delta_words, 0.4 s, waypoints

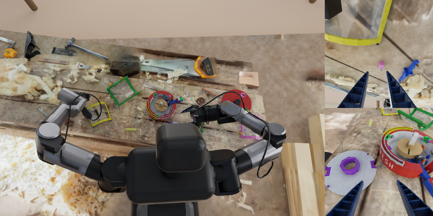R 136 1224 325, -82 58 -1, -7 -8 99, 66. L -484 1210 430, -21 93 29, -80 1 -60, 33. Camera 1271, 1 95 30, 100 -1 0

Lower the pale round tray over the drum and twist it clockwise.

R left 14 down 6 near 81 tipnear 4 cw 2 tipleft 5 open 1 L right 0 tipaway 0 open 1
